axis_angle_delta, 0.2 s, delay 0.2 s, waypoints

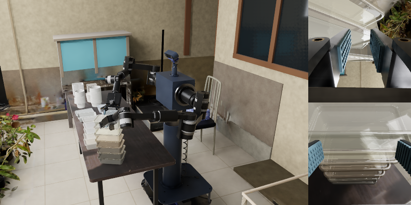R 588 128 280, 39 72 -57, 88 -47 0, 84. L 655 250 291, 18 -80 -57, 98 21 0, 24. Base. Camera 947 1791 1009, -36 -87 -34, -93 38 0

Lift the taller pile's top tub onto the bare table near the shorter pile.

right position: 0.0 0.0 1.8; rotation: -0.92 -0.32 0.21 0.5
left position: 0.0 0.0 2.0; rotation: 0.16 0.27 -0.95 0.7
base: -0.1 0.0 0.0
